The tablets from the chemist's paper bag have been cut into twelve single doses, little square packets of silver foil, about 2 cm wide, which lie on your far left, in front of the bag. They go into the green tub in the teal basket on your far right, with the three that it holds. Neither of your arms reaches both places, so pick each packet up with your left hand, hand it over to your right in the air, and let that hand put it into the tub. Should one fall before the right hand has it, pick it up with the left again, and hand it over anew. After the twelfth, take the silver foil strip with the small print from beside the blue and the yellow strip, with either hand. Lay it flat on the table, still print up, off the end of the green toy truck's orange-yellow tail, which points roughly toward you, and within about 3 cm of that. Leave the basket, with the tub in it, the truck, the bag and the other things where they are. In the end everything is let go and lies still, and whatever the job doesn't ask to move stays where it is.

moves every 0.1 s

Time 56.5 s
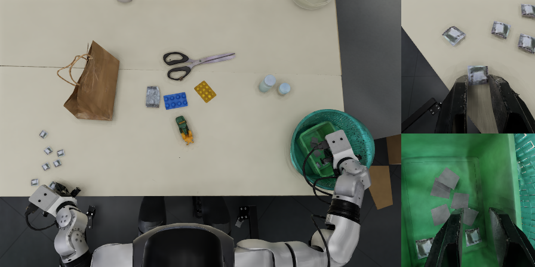C580 R609703276511585551588468534021e580653215 L403712245441564549564499577018e448682183

L501487500
L511473505502504501500
L518460512506507504500
R498484500502500502500 L530458523511515506500
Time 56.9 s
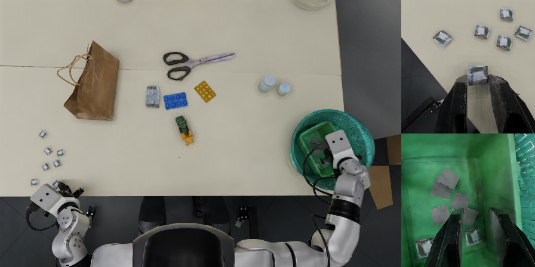C580 R610702276511585551588467534021e580652215 L409705247446564554569497572018e447681182

R497469500503499503500 L537463530514522506500
R488449502508497511500 L543471536516526507500
R479439506512495517500 L546475539517527507500
R458441509515493523500 L549478541518527507500
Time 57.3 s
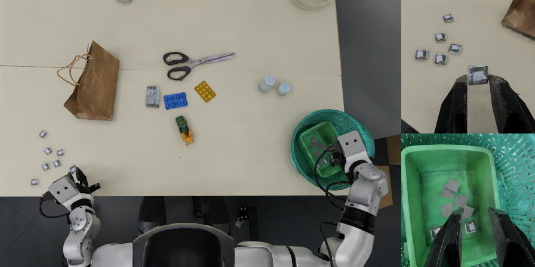C580 R606688275501583556591476535021e581646211 L425697258463551578588492547018e448680180

R439448513515492526500 L551481540518528507500
R423464513512490528500 L554482536519528507500e493500505
R418477513509489528500 L556482533519528507500e490500507
R417490507503488528500 L559483527518528507500
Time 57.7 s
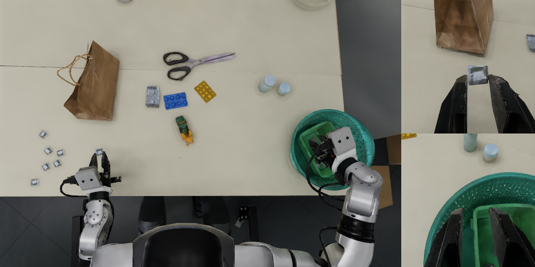C580 R585678279473572564591496541021e581646208 L441694268486535593598492517018e447680181

R417496504499487528500 L561483523518528506500
R419501499494485528500 L564483518518528506500
R421505496491484527500 L565483514519529506500
R425507492488483526500 L566483509518529506500
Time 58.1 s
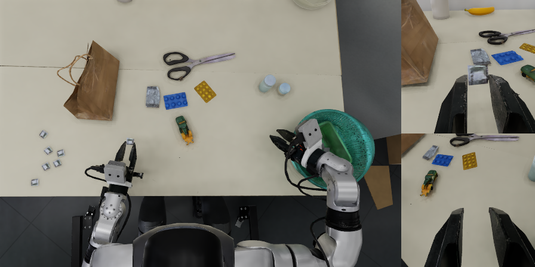C580 R553676281439557555577527558021e580651214 L465689276521515596598499479018e445683187

R428508490486483525500 L566484505518529506500
R433509489483482524500 L567484503518529506500
R436508490482482523500 L567485502518529506500
R444509491482483520500 L564486501517527505500
